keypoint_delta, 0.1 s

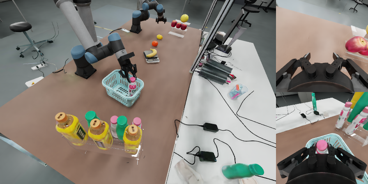R -4 557 566, 44 71 -55, -79 1 -62, 38. L 376 627 1794, 32 76 57, 94 -18 -28, 85. Camera 759, 5 78 63, 100 -7 0

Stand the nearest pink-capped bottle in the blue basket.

R500496501514499510487499489 L500500500495501502504500499
